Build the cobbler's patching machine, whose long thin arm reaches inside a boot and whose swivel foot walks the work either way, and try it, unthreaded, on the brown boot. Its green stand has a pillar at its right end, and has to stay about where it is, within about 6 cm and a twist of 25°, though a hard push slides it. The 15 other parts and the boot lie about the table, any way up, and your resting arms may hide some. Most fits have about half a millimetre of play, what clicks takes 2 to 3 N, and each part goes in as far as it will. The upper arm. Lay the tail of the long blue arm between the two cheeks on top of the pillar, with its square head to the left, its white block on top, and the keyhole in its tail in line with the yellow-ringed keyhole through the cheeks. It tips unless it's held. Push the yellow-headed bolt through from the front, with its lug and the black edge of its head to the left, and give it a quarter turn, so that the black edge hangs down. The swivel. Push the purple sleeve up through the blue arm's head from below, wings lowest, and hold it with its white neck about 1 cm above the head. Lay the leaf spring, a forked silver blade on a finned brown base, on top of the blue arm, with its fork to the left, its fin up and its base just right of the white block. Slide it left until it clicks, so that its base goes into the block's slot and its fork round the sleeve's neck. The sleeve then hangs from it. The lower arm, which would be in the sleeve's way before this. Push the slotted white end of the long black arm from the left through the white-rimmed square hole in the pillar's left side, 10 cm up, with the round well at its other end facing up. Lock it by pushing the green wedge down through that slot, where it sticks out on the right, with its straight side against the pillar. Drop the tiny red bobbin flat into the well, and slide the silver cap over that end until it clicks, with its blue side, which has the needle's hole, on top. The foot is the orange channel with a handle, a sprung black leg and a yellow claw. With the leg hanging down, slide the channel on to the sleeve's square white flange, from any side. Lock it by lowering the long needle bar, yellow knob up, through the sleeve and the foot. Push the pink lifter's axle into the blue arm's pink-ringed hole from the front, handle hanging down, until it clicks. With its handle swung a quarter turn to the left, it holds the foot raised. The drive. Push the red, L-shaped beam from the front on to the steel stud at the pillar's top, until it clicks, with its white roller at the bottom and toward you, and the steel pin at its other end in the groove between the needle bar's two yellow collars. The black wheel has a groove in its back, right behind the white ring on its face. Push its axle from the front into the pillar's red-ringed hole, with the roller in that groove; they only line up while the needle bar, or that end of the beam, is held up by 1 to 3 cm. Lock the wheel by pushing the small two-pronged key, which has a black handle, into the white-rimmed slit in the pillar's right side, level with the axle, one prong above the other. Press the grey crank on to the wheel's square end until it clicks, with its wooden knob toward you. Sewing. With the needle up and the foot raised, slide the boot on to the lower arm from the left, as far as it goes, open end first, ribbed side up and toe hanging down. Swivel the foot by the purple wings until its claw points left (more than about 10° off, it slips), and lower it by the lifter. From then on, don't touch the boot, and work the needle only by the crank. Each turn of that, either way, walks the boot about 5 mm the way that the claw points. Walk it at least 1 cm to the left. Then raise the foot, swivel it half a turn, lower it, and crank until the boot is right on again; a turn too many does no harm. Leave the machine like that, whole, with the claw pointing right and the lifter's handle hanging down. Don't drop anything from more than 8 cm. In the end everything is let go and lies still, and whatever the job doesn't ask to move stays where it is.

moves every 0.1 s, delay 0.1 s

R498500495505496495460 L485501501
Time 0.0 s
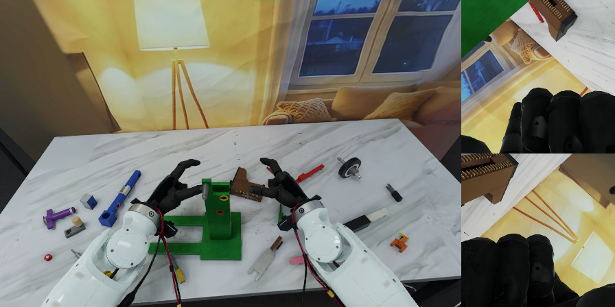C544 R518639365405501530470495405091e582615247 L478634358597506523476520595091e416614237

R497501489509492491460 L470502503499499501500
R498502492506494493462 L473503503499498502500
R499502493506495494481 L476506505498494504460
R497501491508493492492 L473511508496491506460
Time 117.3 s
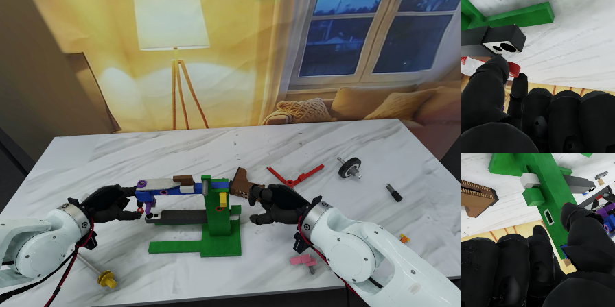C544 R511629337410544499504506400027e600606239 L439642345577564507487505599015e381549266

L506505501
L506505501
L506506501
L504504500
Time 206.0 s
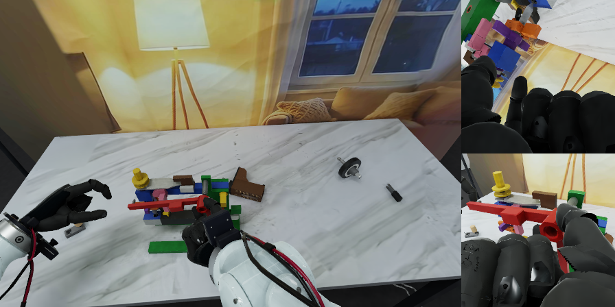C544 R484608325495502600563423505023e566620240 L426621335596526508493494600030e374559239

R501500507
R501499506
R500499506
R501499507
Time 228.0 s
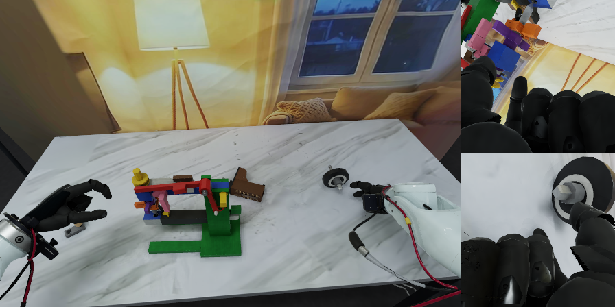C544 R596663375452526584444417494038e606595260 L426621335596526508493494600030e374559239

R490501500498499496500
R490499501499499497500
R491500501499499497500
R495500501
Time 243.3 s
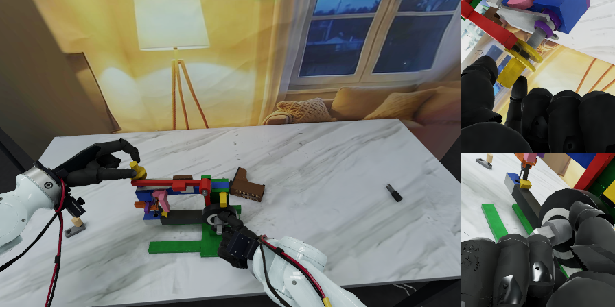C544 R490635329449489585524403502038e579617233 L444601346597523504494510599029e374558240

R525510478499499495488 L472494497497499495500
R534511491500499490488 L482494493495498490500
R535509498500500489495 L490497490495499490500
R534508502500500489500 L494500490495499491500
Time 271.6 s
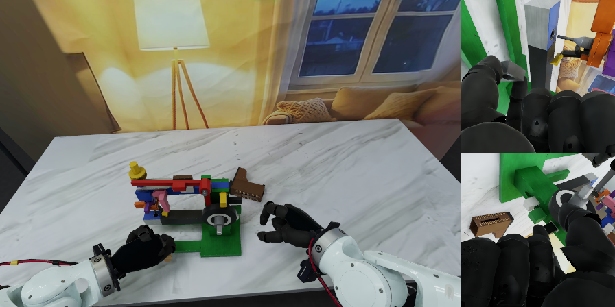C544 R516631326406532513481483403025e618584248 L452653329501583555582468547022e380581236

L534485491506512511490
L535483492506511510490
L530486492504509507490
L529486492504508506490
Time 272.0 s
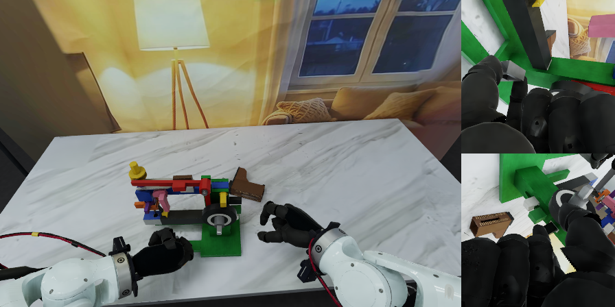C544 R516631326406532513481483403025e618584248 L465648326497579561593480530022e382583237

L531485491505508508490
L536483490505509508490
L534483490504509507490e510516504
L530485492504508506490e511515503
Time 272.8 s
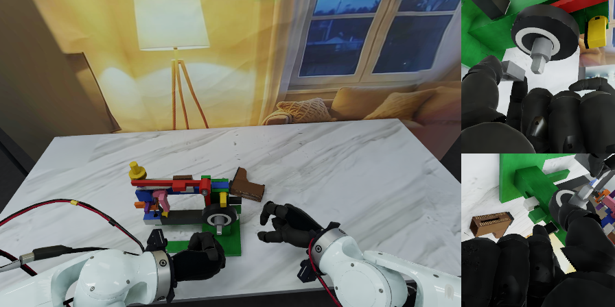C544 R516631326406532513481483403025e618584248 L485639321495572569599497510022e387590242

L511494497501503502490
L510496497501503502490
L509496497502503501490
L508496497501502501490
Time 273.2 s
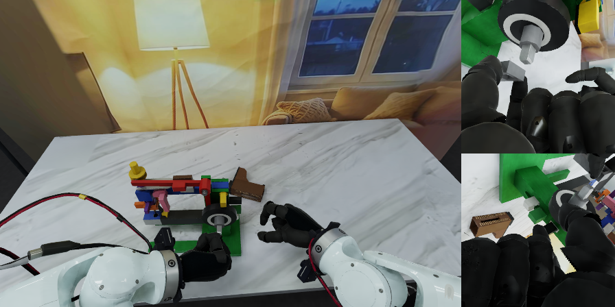C544 R516631326406532513481483403025e618584248 L489638320495571570600501506022e388592244

L508496497501502502490
L508496498
L505497499
L502499500
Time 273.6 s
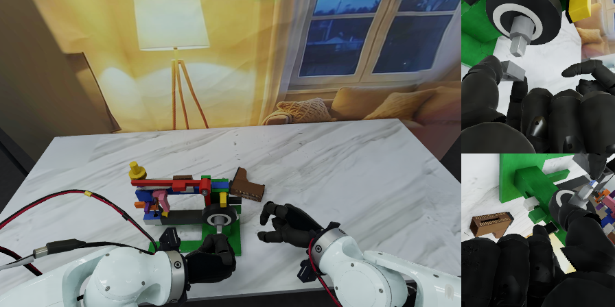C544 R516631326406532513481483403025e618584248 L491636319495570571600503504022e390593245

hold
hold
L502499504500500502490
L502499508500500504490
L502499509500500504490
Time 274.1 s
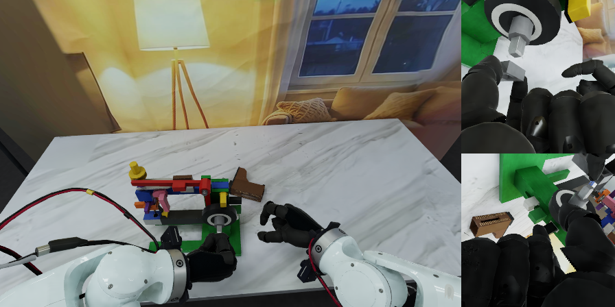C544 R516631326406532513481483403025e618584248 L491636320494570571600505504022e390593246

L502499506
L502499505
L501500506
L500501507
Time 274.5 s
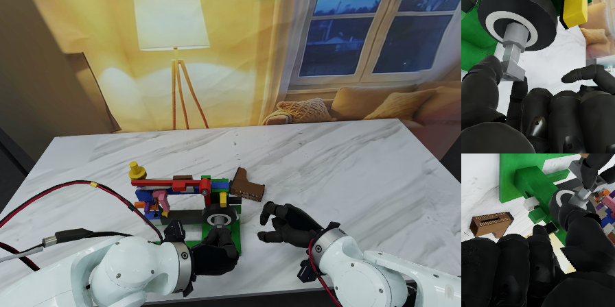C544 R516631326406532513481483403025e618584248 L492636323492570571600507504022e392594248

L500500507
L500499504
L500499502
hold
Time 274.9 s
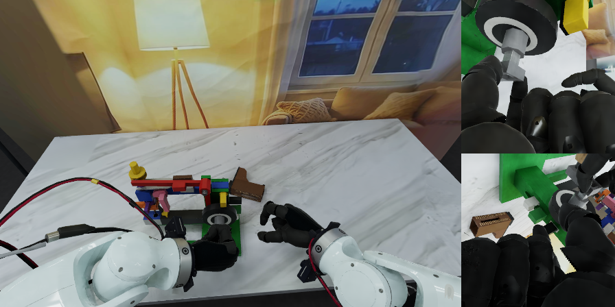C544 R516631326406532513481483403025e618584248 L492636324492570571600508504022e392595249

hold
L500500504
L500500507
L499499510
L498499510
L498500509
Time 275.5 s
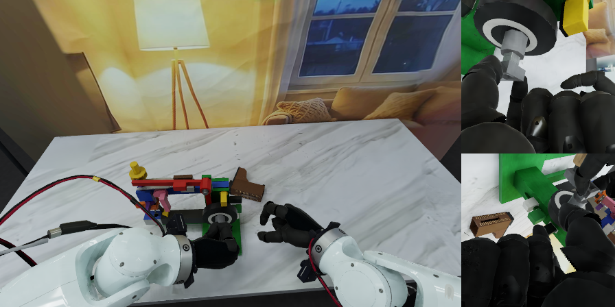C544 R516631326406532513481483403025e618584248 L492636326492570571600507504022e393595250

L500500507
L499500505
L499500502
hold
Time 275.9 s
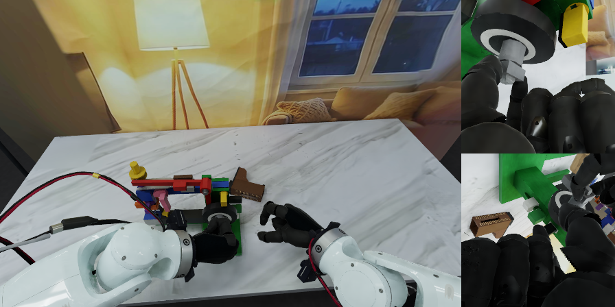C544 R516631326406532513481483403025e618584248 L492636328492570571600507504022e394595251

hold
L499500502
L499500504
L499500503
L499500502
L499500502
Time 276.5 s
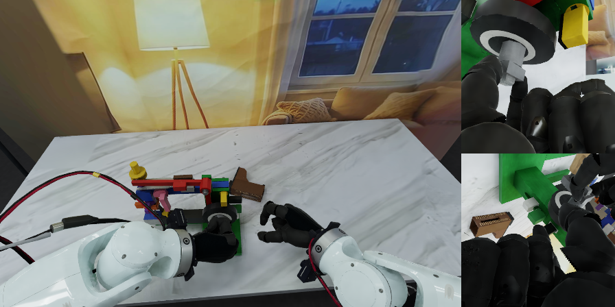C544 R516631326406532513481483403025e618584248 L492636328492570571600507504022e394595251

L499500502
L499500502
L499500502
L499500502
L499500502
L499500502
L499500502
L499500502
L499500502
L499500502
R502507513500501495535 L500500501500500500514
R504515526500501490535 L500500500500500500509
R502509521500501494517 L500500500500500500507
R502509522500501494500 L501498500500500500511
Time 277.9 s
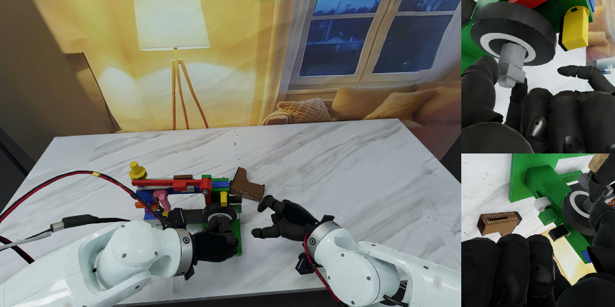C544 R517634332410540514479485403058e615587252 L492636329492570571600507504026e394595252

R503515527500500490500 L501495501500500500512
R504515532501501489500 L502494501500501500507
R504514533501501489500 L503488492
R503516533500500488500 L503484484
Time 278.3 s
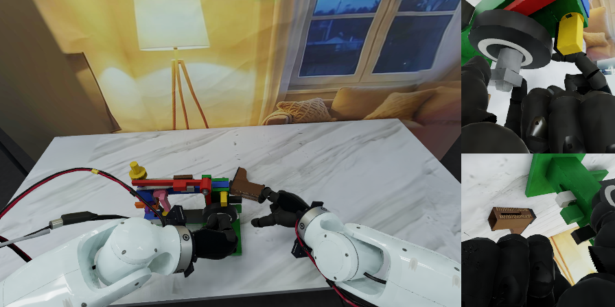C544 R519640341416552514477488404058e611590257 L492634329491570571600508504036e393595252

R504515532500501489500 L503483480
R503515532500501489500 L498491483497497495507
R503516533500501488500 L493497486496494491507
R503515532501501489500 L489502488495494491500
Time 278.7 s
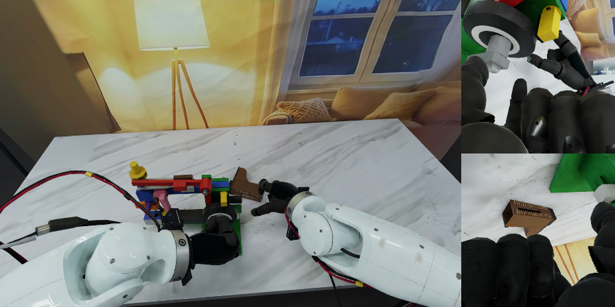C544 R520648356427567515474493404058e604593267 L491629323493572569600501508042e391593248

R503515532501500489500 L489505490495494491500
R504517533500500488500 L489507494495493490500
R503515532500501488500 L489509494494493491500
R503515532500501488500 L488509496494492490500
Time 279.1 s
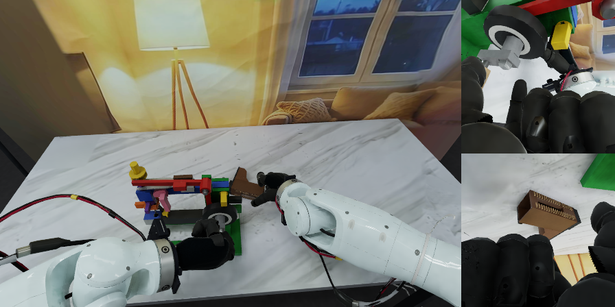C544 R522654368439578516472499404058e595593277 L487630321498576564598488518042e388592240

R503517532500501488500 L488508496494491488500e496499479
R503512525500500491500 L490508496495494492500e498500483
R501509519500500494500 L490507496494493490500
R502509518500500494500 L490503498493491486500
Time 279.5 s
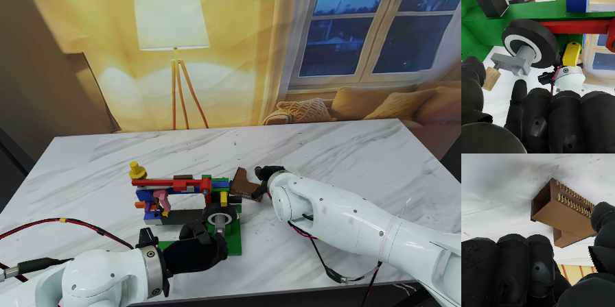C544 R523660378450585517472502404058e587593284 L483632321504580560592474530042e387591234

R500506511500500496500 L488505499492489486500
R499501505 L489504500492489486500
L490503499492490486500
L489503499493490486500
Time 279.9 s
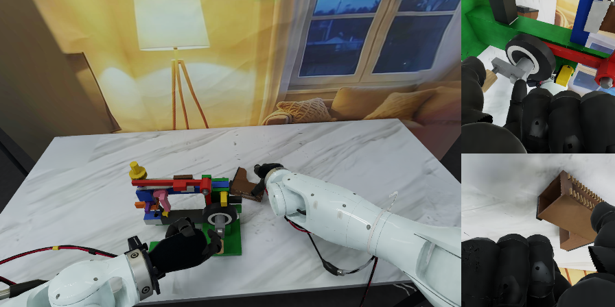C544 R523661381453587517472503404058e584593286 L479632321511584554580461545042e386590229

L490502499493490485500
L490503499492489485500e504504482
L491502499492489485500e506506481
L491502499493490485500
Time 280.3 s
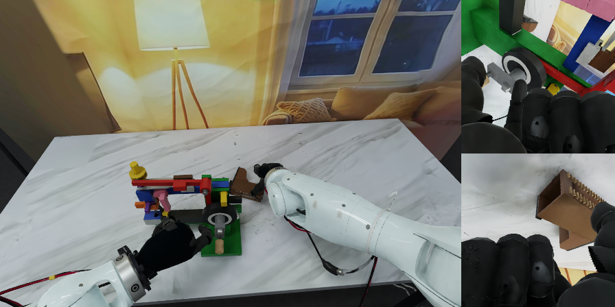C544 R522661381453587517472504404058e584593286 L475632322522585549562450560042e387591224

L491502499493490485500
L491502500492489485500
L491501500493489485500
L491501500493490485500
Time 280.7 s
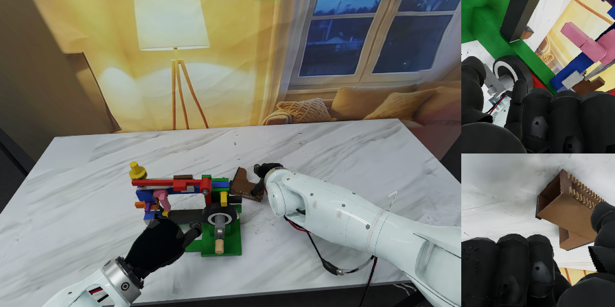C544 R522661381453587517472504404058e584593286 L470632323534582545537444574042e390593217

L491501499493490485500
L491501500493489485500
L495501499496494491500
L496501499496495492500
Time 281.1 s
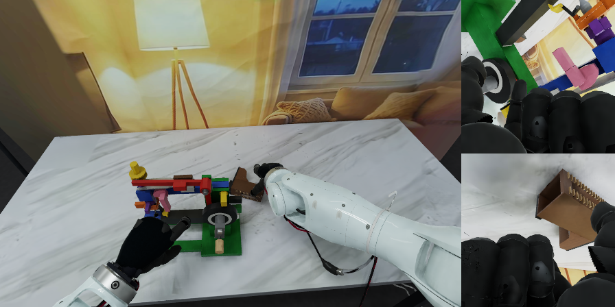C544 R522661381453587517472504404058e584593286 L467633323543579544518445581042e392594213

L495500500495493490500
L495500499496493490500e510506487
L495499499496493490500e510506487
L494500500495493489500
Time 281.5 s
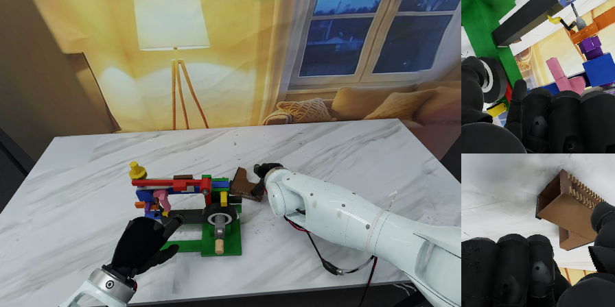C544 R522661381453587517472504404058e584593286 L464633323550575544501449586043e395596210

L495500500496493490500
L498500499498496495500
hold
hold
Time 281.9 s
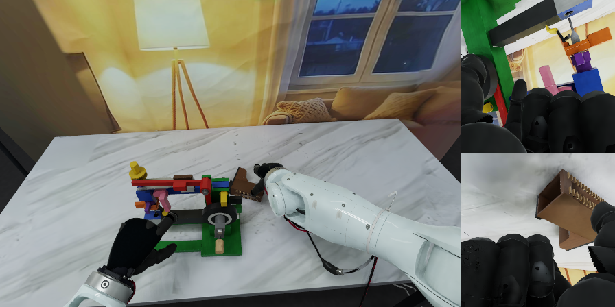C544 R522661381453587517472504404058e584593286 L463633323553572545492452587043e398597207

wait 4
L500500513
L499500527
L497499528500501504500
L496499522500501509500
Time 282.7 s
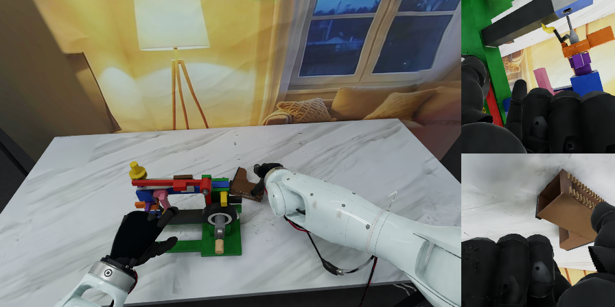C544 R522661381453587517472504404058e584593286 L462633329553572544492453588043e398599211

L494500511501502515500
L492501504501502519500
L492499501500502520500
L492497501500502520500
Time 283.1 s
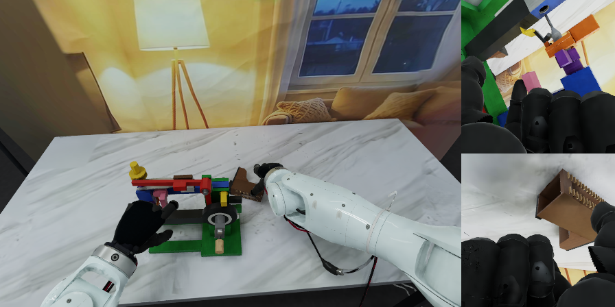C544 R522661381453587517472504404058e584593286 L458634333533584542506454588043e395598217

L493496501500503520500
L493497500500503520500
L493496500500502520500
L493496500500502520500e497498509
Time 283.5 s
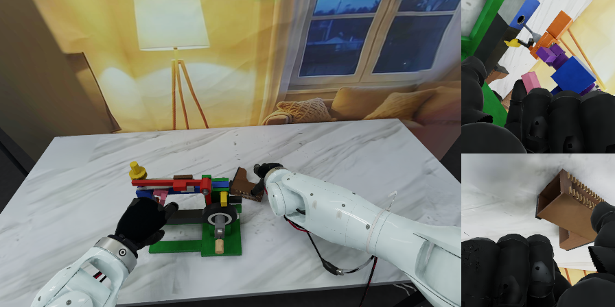C544 R522661381453587517472504404058e584593286 L455633333512591540519458589043e391595221

L493494501500502519500
L493494501500502519500
L494493502501502520500
L494493502501502520500
